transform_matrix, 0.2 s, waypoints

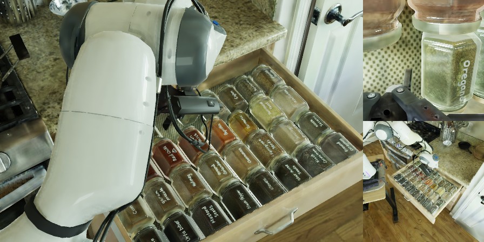R 612 -47 -95, -16 44 -88, -43 77 47, 78. Camera -213 -115 852, 67 -1 -74, -1 -100 0
matrix: -0.887 -0.434 -0.156 0.612 -0.455 0.771 0.445 -0.047 -0.073 0.466 -0.882 -0.095; gripper: 0.078

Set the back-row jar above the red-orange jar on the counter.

matrix: -0.888 -0.434 -0.152 0.614 -0.454 0.771 0.446 -0.043 -0.076 0.465 -0.882 -0.104
